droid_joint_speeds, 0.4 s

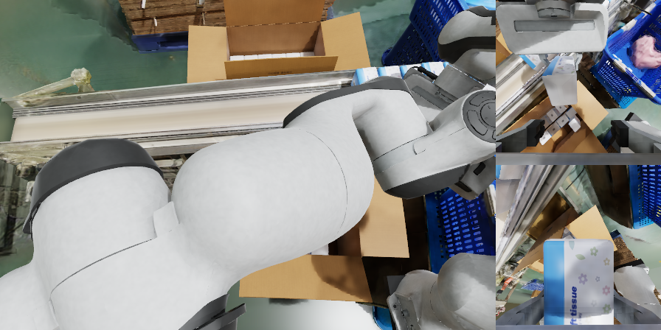R joints -24 9 15 -135 22 103 63, 375 -314 186, -52 48 -71, -65 -76 -4, 47. L joints -65 15 -1 -113 6 141 21, 268 -257 276, 15 -17 -97, -73 -69 1, 78. Camera 49 80 906, 35 1 -94, -4 -100 -3

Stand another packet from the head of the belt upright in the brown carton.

[-0.08, 0.01, -0.08, -0.07, 0.05, -0.12, 0.01, 0.43, 0.00, 0.12, 0.01, 0.11, 0.05, 0.05, 0.02, 0.01]
